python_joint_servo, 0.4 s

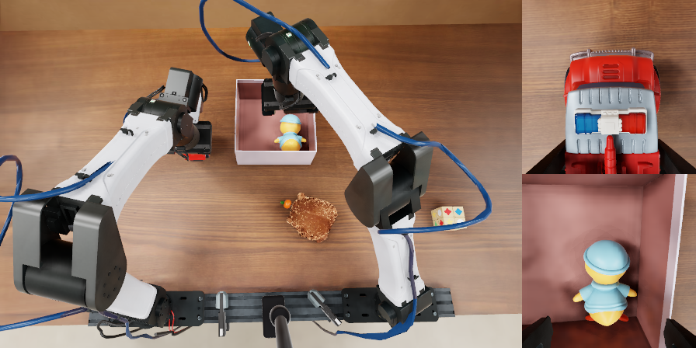R joints 30 133 129 -82 10 30, 418 -45 138, 14 -11 -98, -2 -99 11, 70. L joints -13 101 69 -44 -4 -11, 361 177 85, 25 0 -97, -3 -100 -1, 49. Camera 61 29 780, 30 -1 -95, -2 -100 0
right.servo_j([0.520, 2.315, 2.252, -1.434, 0.168, 0.524])
right.gripper.move(0.070)
left.servo_j([-0.227, 1.766, 1.200, -0.761, -0.071, -0.191])
left.gripper.move(0.049)

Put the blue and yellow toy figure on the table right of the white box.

right.servo_j([0.536, 2.387, 2.371, -1.484, 0.193, 0.552])
right.gripper.move(0.069)
left.servo_j([-0.227, 1.760, 1.200, -0.760, -0.071, -0.191])
left.gripper.move(0.007)
